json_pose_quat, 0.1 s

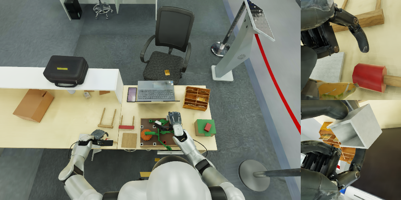R 504 -109 166, 43 -1 -90, 90 11 43, 36, tips 27 107 127, 18 150 137, 2 107 74, -20 110 78, -39 109 74. L 389 401 40, -24 -14 -96, -96 16 22, 48, tips 55 -105 119, 62 -159 129, 28 -105 68, 7 -114 72, -12 -119 68. Camera 79 48 1291, 46 -1 -89, -4 -100 -1
{"right": {"position": [0.504, -0.109, 0.166], "rotation": [0.170, 0.651, 0.726, 0.142], "gripper": 0.036, "thumb": [0.027, 0.107, 0.127], "index": [0.018, 0.150, 0.137], "middle": [0.002, 0.107, 0.074], "ring": [-0.020, 0.110, 0.078], "little": [-0.039, 0.109, 0.074]}, "left": {"position": [0.389, 0.401, 0.040], "rotation": [0.137, 0.648, -0.749, -0.026], "gripper": 0.048, "thumb": [0.055, -0.105, 0.119], "index": [0.062, -0.159, 0.129], "middle": [0.028, -0.105, 0.068], "ring": [0.007, -0.114, 0.072], "little": [-0.012, -0.119, 0.068]}}

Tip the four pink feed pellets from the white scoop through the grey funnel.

{"right": {"position": [0.505, -0.107, 0.159], "rotation": [0.172, 0.644, 0.731, 0.145], "gripper": 0.000}, "left": {"rotation": [0.138, 0.647, -0.749, -0.026], "gripper": 0.052, "index": [0.061, -0.158, 0.129]}}
